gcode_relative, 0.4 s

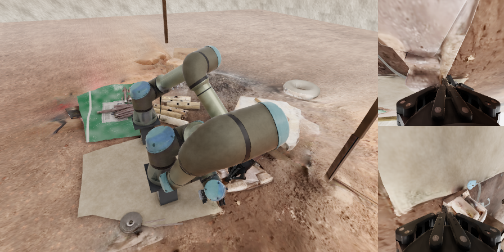R 262 -326 -151, 40 42 -82, 12 86 50, 0. L 314 -300 -107, -67 -3 -75, -1 -100 5, 0. Camera -105 -828 732, 29 74 -60, 93 -36 0

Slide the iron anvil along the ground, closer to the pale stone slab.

T1 G91 G1 X1.0 Y-11.6 Z0.1 A-0.4 B-0.6 C0.4 S0.0
T2 G91 G1 X0.6 Y-8.9 Z-0.2 A-0.1 B0.2 C0.3 S0.2
